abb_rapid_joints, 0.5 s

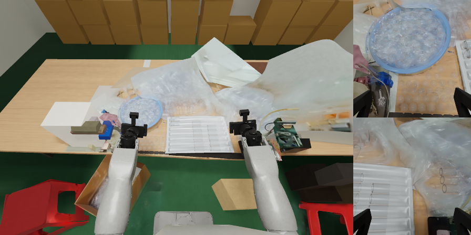R joints 5 -9 -1 97 1 -40 0, 605 -303 353, 80 -11 -60, 0 -98 18, 89. L joints -6 8 1 -98 0 41 0, 590 296 341, 77 10 -63, 0 -99 -15, 89. Torso joints -30. Base. Camera 159 59 1064, 56 0 -83, 0 -100 0
T_ROB_R: MoveAbsJ [4.9,-9.1,-0.7,97.3,1.1,-39.7,-0.3], vmax, fine, tool0;
T_ROB_R: g_MoveTo 89.0;
T_ROB_L: MoveAbsJ [-6.5,8.3,0.8,-98.0,-0.1,41.0,-0.5], vmax, fine, tool0;
T_ROB_L: g_MoveTo 89.1;
Set_torso [-30.0];
Set_base [0.0,0.0,0.0];

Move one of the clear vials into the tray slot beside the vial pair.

Set_base [23.9,9.4,0.1];
